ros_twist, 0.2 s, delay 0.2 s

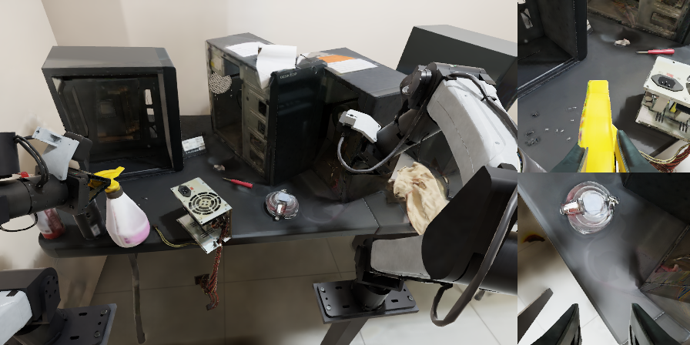R 192 -301 229, 42 31 -86, 81 -55 19, 32. L 202 230 198, 77 -45 -45, -49 -87 3, 16. Camera -244 -3 566, 77 -15 -62, -14 -99 7

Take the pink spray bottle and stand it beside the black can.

right_twist: {linear: {x: 0.000, y: 0.001, z: -0.001}, angular: {x: 0.00, y: 0.00, z: 0.00}}
right_gripper: {position: 0.032}
left_twist: {linear: {x: 0.001, y: 0.000, z: 0.003}, angular: {x: 0.00, y: 0.00, z: 0.00}}
left_gripper: {position: 0.000}
